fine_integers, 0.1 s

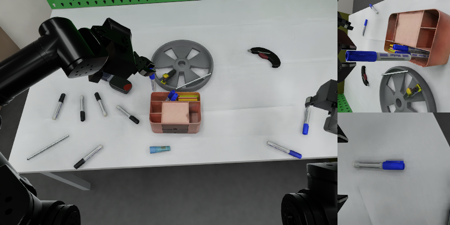R 377 -531 104, 23 -8 -97, 39 92 2, 74. L 462 71 272, 13 -69 -71, 98 19 1, 18. Camera -1 -1 857, 46 2 -89, -3 -100 -4
37721,-53089,10358,5830,28382,-419,7379,46217,7100,27201,15714,18911,-6427,1763

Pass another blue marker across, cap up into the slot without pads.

38237,-53590,8768,5512,28315,-619,7528,46244,7113,27215,15692,18915,-6434,14
